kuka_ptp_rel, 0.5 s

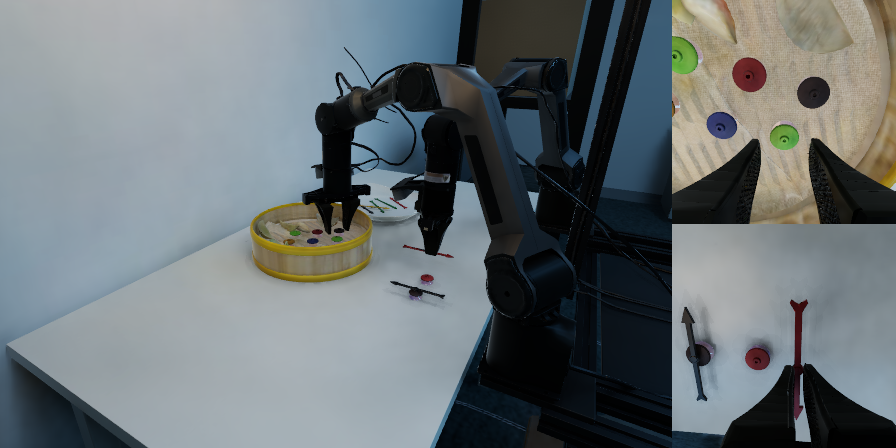R joints 64 120 -90 -1 63 61, 185 79 57, 1 3 -100, 5 -100 -3, 7. L joints -25 122 -98 -3 69 12, 384 100 68, 0 0 -100, -60 -80 0, 34. Camera -8 784 399, 46 -80 -38, -87 -50 0

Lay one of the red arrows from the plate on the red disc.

R: PTP_REL {A1 2.06, A2 5.55, A3 -6.14, A4 -0.02, A5 0.94, A6 3.47}
R: GRIP(3.1)
L: GRIP(34.2)
